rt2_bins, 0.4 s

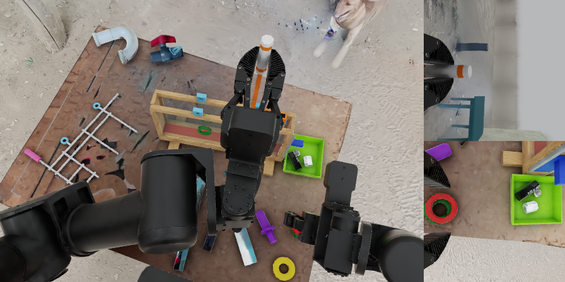R 366 -139 51, 30 6 -95, 17 -99 -1, 62. L 497 57 383, 99 17 0, 17 -99 0, 18. Camera 151 5 845, 37 15 -92, 37 -93 0

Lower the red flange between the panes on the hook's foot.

0 128 129 127 129 128 128 103 128 128 128 128 128 128 255
